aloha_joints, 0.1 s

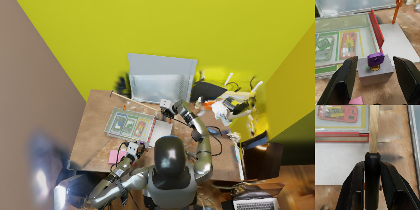R joints -89 -23 49 46 23 42 60, 383 4 139, 15 54 -83, 96 -28 -2, 18. L joints 47 72 9 -47 -50 -1 11, 201 155 120, 81 -41 -42, -45 -89 0, 48. Camera -143 41 1156, 50 1 -87, -3 -100 -2
[0.814, 1.259, 0.158, -0.828, -0.881, -0.021, 0.198, 0.58, -1.547, -0.398, 0.863, 0.795, 0.394, 0.740, 1.041, 0.22]

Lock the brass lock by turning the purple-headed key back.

[0.814, 1.259, 0.158, -0.828, -0.881, -0.021, 0.198, 0.58, -1.525, -0.393, 0.863, 0.807, 0.392, 0.705, 1.032, 0.17]
